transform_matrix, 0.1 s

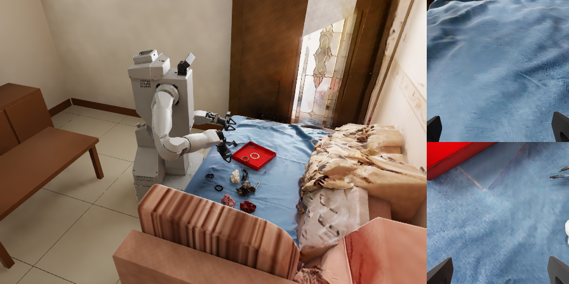R 426 -222 91, 29 16 -94, 48 -88 0, 78. L 445 244 73, 94 0 -34, -1 -100 -2, 89. Base. Camera 550 -1787 1302, -11 82 -56, 99 14 0
right matrix: 0.827 0.480 0.291 0.426 0.453 -0.877 0.159 -0.222 0.332 0.000 -0.943 0.091; gripper: 0.078
left matrix: 0.336 -0.008 0.942 0.445 -0.026 -1.000 0.000 0.244 0.942 -0.024 -0.336 0.073; gripper: 0.089
base: 0.000 0.000 0.000

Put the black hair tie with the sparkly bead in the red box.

right matrix: 0.855 0.419 0.306 0.407 0.395 -0.908 0.139 -0.239 0.336 0.002 -0.942 0.094
